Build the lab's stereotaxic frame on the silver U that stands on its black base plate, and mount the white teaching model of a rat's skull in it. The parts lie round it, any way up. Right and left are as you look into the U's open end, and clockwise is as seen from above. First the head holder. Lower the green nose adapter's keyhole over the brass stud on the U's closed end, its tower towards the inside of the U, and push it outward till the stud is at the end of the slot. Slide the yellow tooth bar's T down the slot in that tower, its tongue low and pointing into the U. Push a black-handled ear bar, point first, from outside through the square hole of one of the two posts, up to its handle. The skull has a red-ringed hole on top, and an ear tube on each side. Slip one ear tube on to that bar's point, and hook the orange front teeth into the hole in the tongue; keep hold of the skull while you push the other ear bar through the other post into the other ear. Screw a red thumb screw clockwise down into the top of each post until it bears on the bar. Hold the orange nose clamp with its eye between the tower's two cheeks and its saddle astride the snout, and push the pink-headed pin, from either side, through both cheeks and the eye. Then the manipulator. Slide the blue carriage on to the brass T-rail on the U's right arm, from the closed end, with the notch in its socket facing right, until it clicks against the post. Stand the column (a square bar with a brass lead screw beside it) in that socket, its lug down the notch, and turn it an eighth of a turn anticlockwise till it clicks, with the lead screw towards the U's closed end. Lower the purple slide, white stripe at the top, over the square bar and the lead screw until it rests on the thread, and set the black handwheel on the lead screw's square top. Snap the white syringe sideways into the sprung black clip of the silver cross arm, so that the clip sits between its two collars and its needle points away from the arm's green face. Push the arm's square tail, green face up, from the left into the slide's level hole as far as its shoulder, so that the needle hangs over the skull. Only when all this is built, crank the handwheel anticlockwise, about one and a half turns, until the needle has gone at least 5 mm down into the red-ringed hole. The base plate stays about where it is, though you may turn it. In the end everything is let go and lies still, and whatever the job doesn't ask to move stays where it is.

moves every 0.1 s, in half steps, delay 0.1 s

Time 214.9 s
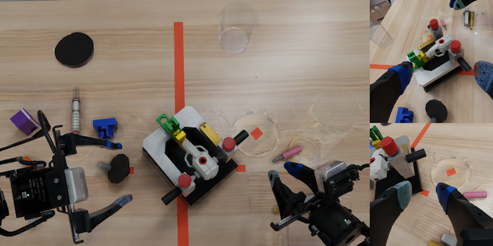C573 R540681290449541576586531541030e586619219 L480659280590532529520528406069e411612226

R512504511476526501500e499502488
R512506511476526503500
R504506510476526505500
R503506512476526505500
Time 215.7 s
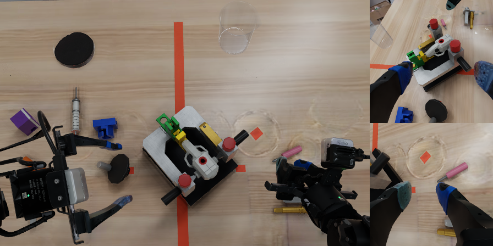C573 R546686293477569569592539492030e584622217 L480659280590532529520528406069e411612226

R507506512476526503500
R505504516478526503500
R507502516478526505500e468536509
R505504514478526505500e463538510
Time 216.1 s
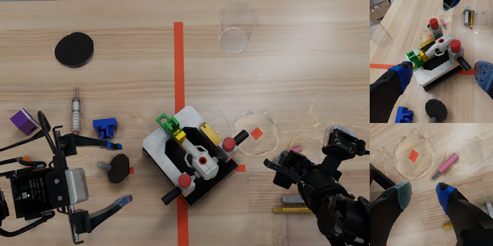C573 R548688293487580558587537468030e579627219 L480659280590532529520528406069e411612226

R509506514478530505500
R509506514476528503500
R511504517476528503500e366582502
R508510506472536509500
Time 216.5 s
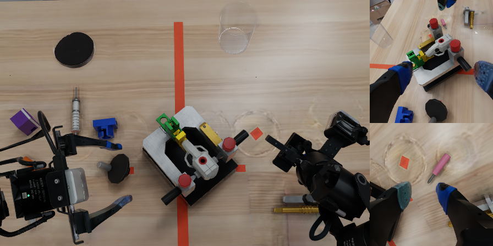C573 R550689296496589546580530448030e568637221 L480659280590532529520528406069e411612226

R506512506472534509500
R505506514476530507500 L500500500498502500500
R505508512476528507500
R503508512476528507500
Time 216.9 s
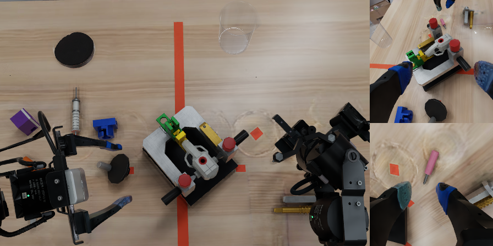C573 R553692296502596528566520427030e548644228 L480659280590532528520528406069e411612226

R503506512476528507500 L500500502
R499506512476528507500
R501510512476526505500
R498512510478526507500
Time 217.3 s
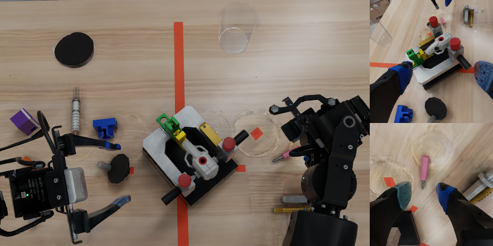C573 R555693297505599510550506413030e538641240 L479659280590533528519528406069e411612226

R494512506486516507500
R490514506494506506500
R494516502
R496514502498502502500e485490513
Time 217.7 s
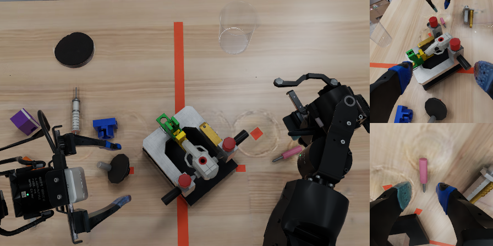C573 R556696297503600500541499409030e534637248 L480659280590533528519528406069e411612226

R494512504e483488515
R492504506
R494500504
R496498504
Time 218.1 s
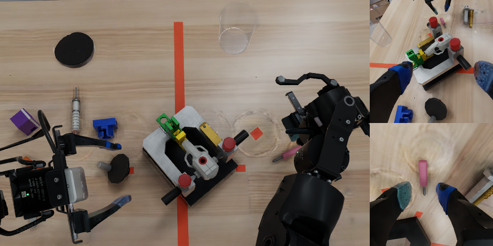C573 R555698297502600499540499408030e532636249 L480659280590533528519528406069e411612226

R496498504
R496500504
R496500504
R496500502
hold
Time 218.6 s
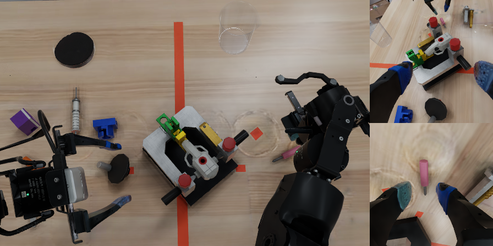C573 R555698297502600500540499408030e532636249 L480659280590533528519528406069e411612226

hold
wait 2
R498514500
R496526500500496502500
R494522498
